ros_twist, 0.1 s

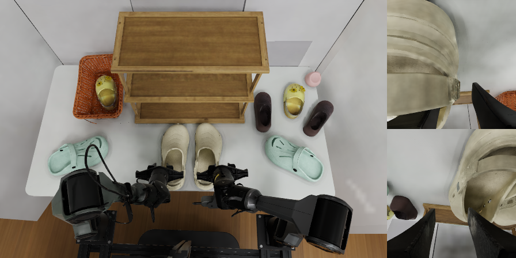R 193 -114 118, 55 -6 -83, -6 99 -12, 39. L 201 106 58, 59 8 -80, -4 100 7, 39. Camera -25 -31 1021, 37 2 -93, 4 -100 -1

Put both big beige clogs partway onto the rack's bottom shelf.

right_twist: {linear: {x: 0.001, y: 0.007, z: 0.002}, angular: {x: 0.00, y: 0.00, z: 0.00}}
right_gripper: {position: 0.040}
left_twist: {linear: {x: 0.000, y: 0.000, z: 0.000}, angular: {x: 0.00, y: 0.00, z: 0.00}}
left_gripper: {position: 0.040}
